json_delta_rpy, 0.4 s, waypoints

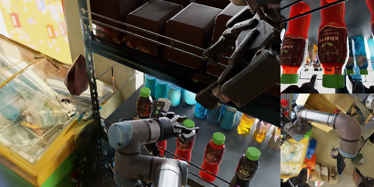R 255 -17 739, 49 34 -80, -61 79 -4, 88. L 535 -351 227, -8 -93 -36, 100 -9 2, 60. Camera 65 233 965, 61 -47 -63, -61 -79 0

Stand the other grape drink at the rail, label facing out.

{"right": {"position": {"x": 0.0, "y": 0.0, "z": 0.1}}, "left": {"position": {"x": 0.6, "y": 9.9, "z": 28.4}, "rotation": {"roll": -0.1, "pitch": -0.2, "yaw": 0.0}}}
